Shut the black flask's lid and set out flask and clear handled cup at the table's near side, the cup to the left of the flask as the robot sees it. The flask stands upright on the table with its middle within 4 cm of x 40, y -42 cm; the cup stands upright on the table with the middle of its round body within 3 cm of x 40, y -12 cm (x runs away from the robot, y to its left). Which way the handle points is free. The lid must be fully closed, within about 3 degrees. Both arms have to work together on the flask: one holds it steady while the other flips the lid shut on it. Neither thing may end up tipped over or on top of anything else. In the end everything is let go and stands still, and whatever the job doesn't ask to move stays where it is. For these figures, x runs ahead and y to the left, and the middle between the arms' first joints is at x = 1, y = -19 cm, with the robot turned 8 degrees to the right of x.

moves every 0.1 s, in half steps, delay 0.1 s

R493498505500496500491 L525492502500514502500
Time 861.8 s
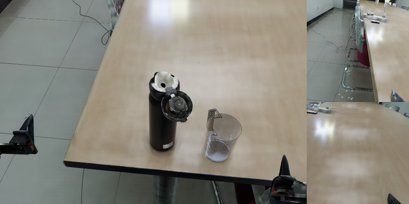C548 R573617318514513598599491487089 L425616343512511599599490489088

R487496510498492502491 L549482503502528502500
R480490517499488504480 L584462506507548503500
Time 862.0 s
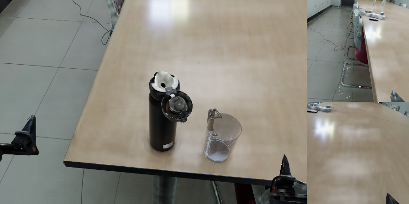C548 R573618319513515598599492488081 L429617344520514597598490481088

R471482523501486504484 L602446507510560502500
R466476527503482506471 L614450505512568502500
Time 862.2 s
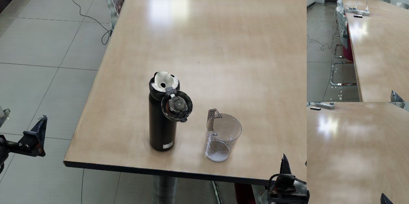C548 R571618320510517598599492492070 L435615344533514593594491468088

R464474532503480506478 L616456505514570502500
R460472532503478508469 L616474503516570502500
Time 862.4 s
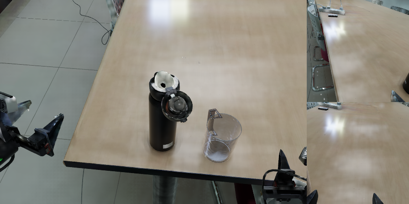C548 R568617323504518598600494497051 L446612345553514584585491448088

R458472532503478508478 L616484503518568499500
R462474528501480506474 L613496501518568497500
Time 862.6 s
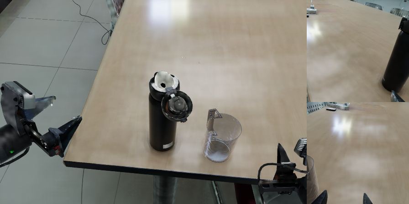C548 R565616326497519598600496504031 L457613345570513570571492430088

R467476525501482506484 L612504504518566497500
R473480520501486504483 L591506501518556495500
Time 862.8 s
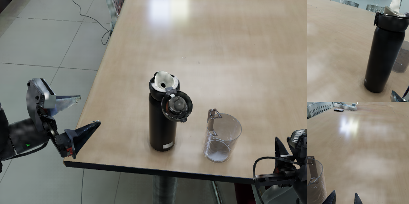C548 R561614329490520597599498511011 L471616346587511549549494413088

R476484518503488504490 L573504499516546496500
R485486510503492504500 L538496498512526496500
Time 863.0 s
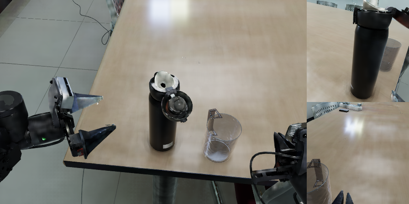C548 R559614330488521597599498513001 L476617346592509538538496408088

R492488503502494502500 L514492496508510499500
R494490501 L502492498
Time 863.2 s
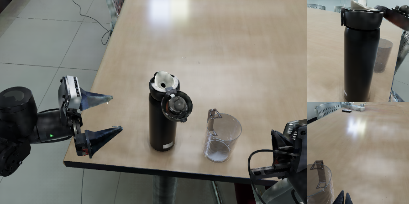C548 R558613331485520597599499515000 L479617346595508531531498405088

R496494501 L502494500
R496496501 L502496500
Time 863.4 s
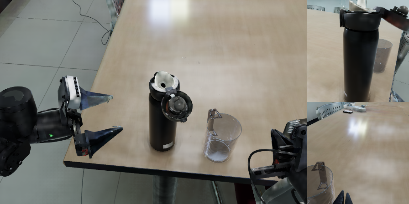C548 R558613331485520597599499516000 L479617346595507531531499405088

R496494501 L500496502
R498496500 L500496502
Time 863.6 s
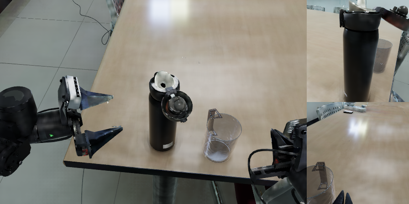C548 R558613331484520597599499516000 L479617346595507531531499405088

hold
hold
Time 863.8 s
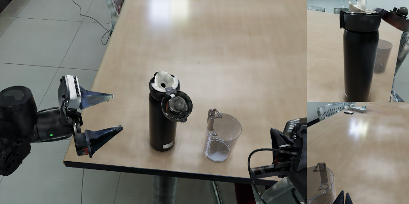C548 R558612331484520597599499517000 L480616346595507531531499405088

hold
hold
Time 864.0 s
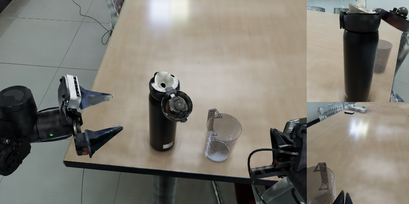C548 R558612331484520597599499517000 L480616346595507531531499405088

L527498502500504500500
L552496507500510500500
L577500513498510500500
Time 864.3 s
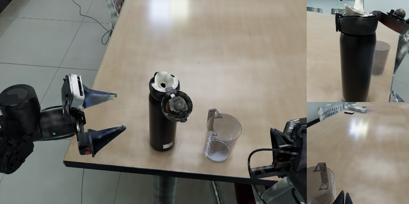C548 R558612331484520597599499517000 L485615346596506526527500404088

L590502519498510500500
L586506522
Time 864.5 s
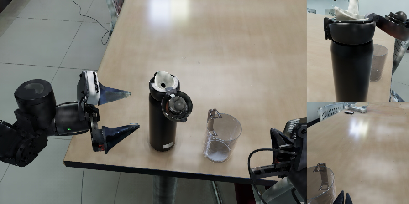C548 R558612331484520597599499517000 L491615347597507523523500403088

L576508521
L557508518
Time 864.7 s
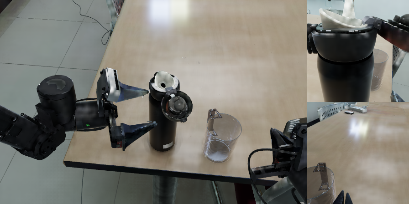C548 R558612331484520597599499517000 L500616349598507521521500402088

L543506516
L520504511498496500460
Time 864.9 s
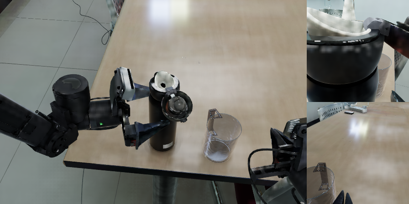C548 R558612331484520597599499517000 L505616350598507521521500402088

L505504507498496500460
L501502504498498500460
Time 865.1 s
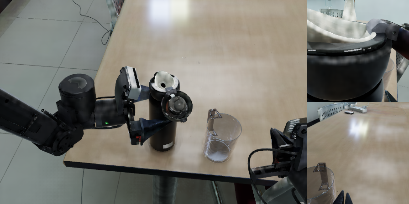C548 R558612331484520597599499517000 L507616351597507522522500402070

L500502502498500500460
L500502502498500500460
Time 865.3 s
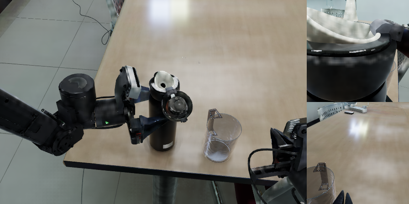C548 R558612331484520597599499517000 L507616351597507522522500403065

L500502500498500500460
hold
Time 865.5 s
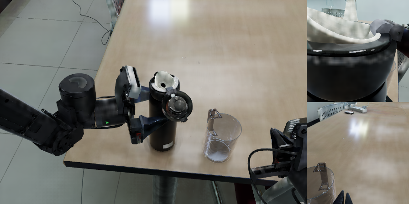C548 R558612331484520597599499517000 L507616351597507522522500403065

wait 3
L500482500
L500460500
L525454521500502498490
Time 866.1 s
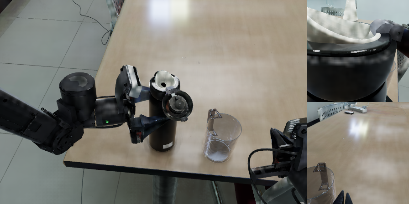C548 R558612331484520597599499517000 L507616351597510522522497403065

L553446545505506495490
L581450571511510492490
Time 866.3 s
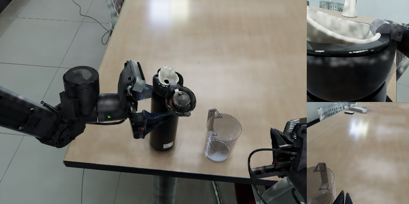C548 R558612331484520597599499517000 L510615353597512521522495403065

L597462581511514492490
L607470579511514492490
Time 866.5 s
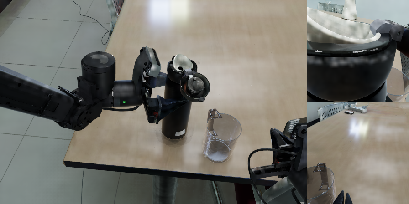C548 R558612331484520597599499517000 L518613361598512518519495402065

L610468573511516492490
L617464523511516492490
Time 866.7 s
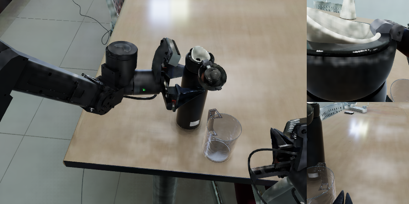C548 R558612331484520597599499517000 L529615370598512514515494401065

L622462476511516492490
L602474451511514490490
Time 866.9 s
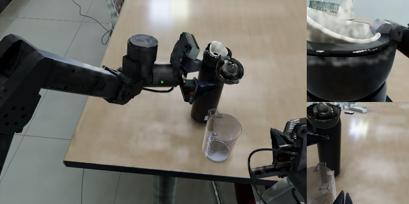C548 R558612331484520597599499517000 L543615371599513509510494401065

L574486453511508490490
L532494483511502490490
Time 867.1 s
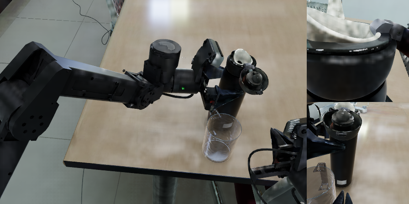C548 R558612331484520597599499517000 L551616364599511503504496400065

L509504505507498493490
L501512508503496495490
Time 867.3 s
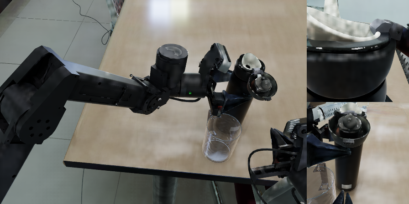C548 R558612331484520597599499517000 L552616364600509503504498400065

L499520508
L499518506
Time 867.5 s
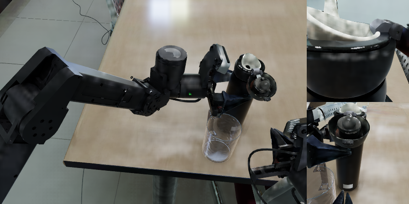C548 R558612331484520597599499517000 L553616364600506503503499400065

L499518506
L497518507
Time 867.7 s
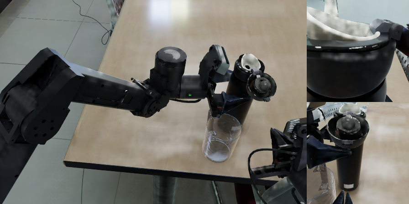C548 R558612331484520597599499517000 L553616364600506503503499400065

L497518509
L497518509499496504490
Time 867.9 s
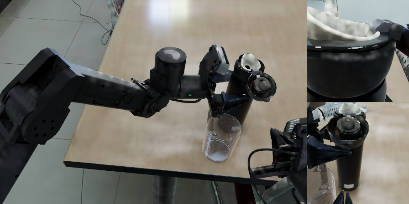C548 R558612331484520597599499517000 L553616364600505503503499400065

L499518506499496504490
L499516506
L499516506
R492498529 L499514506
R484494557 L499514506
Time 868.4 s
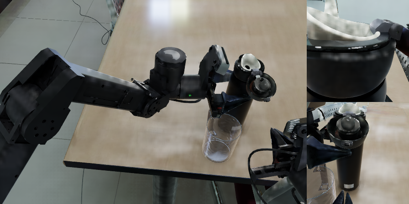C548 R557613333483521596599500517000 L553616364600505503503500400065

R483484577 L499514506
R485478587508504501500 L499514506
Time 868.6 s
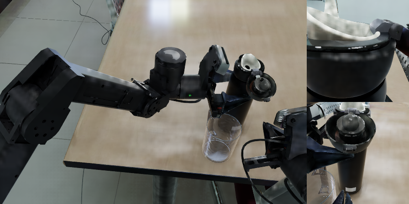C548 R555614338482523596598499518000 L553616364600505503503500400065

R493456560502504502500 L499514506
R498434527498502500500 L499514506
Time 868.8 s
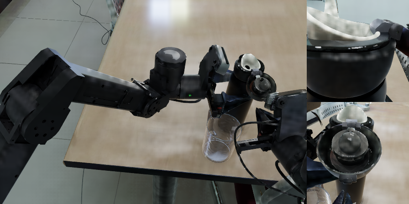C548 R554612346483522596598499518000 L553616364600505503503500400065

R501432506490502499500 L499514506
R500428502488502498500 L498514500
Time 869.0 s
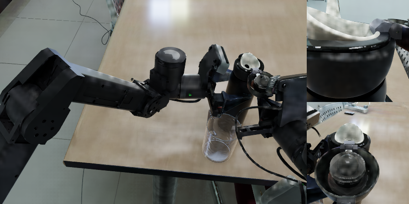C548 R554603348483524596599499517000 L553616365600505505505500400065

R500434512483502496500 L498514500
R498446525479502495500 L498514502
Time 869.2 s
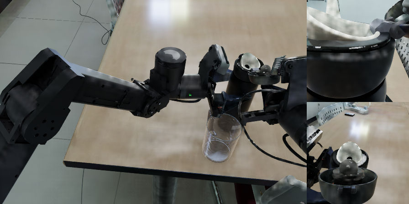C548 R554597349484527595599500517000 L553616365600505505505500400065

R495464545477502495500 L498514502
R492480558477502495500 L498514500
